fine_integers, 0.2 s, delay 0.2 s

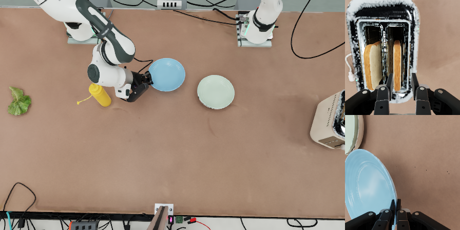R 368 -87 81, -30 53 -80, 39 -69 -61, 6. L 533 809 250, 1 1 -100, -41 -91 -2, 32. Camera 868 33 1051, -32 0 -95, -1 100 0
36844,-8732,8134,-24227,-6367,2196,582,53348,80883,25002,-30553,6597,-185,3189

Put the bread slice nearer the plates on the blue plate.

36840,-8734,8138,-24233,-6360,2194,13,53483,82321,24182,-30624,7036,-59,3222
